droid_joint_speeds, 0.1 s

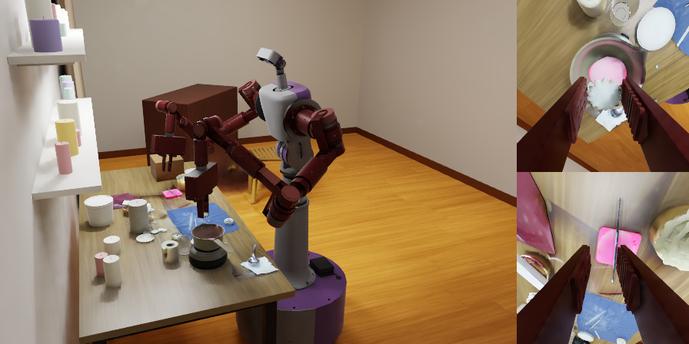R joints 155 -64 -107 -95 51 123 103, 536 -297 125, 18 17 -97, -94 -26 -22, 21. L joints 9 56 -42 -96 -73 120 -11, 524 399 197, 1 0 -100, -64 -77 -1, 29. Base. Head 0 57. Camera 849 1821 873, -33 -88 -34, -94 35 0

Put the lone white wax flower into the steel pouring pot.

[0.00, 0.00, 0.00, 0.00, 0.00, 0.00, 0.00, 0.77, 0.28, -0.02, 0.10, -0.05, 0.16, -0.31, 0.09, 0.73, 0.000, 0.000, 0.00, 0.00, 0.00]
